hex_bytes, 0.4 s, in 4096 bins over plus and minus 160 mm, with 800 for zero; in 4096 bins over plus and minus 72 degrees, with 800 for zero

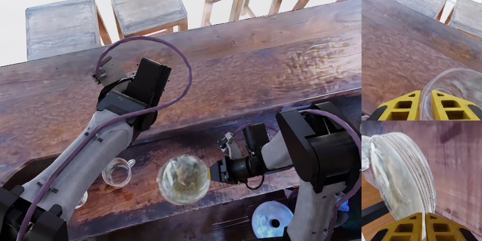R 88 887 175, -74 67 -6, 66 75 5, 2. L -141 661 331, -38 71 60, 76 -14 64, 9. Camera 940, 0 93 36, 100 0 0

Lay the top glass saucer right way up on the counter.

8517777D88148277D6FFF800800800800800800FFF
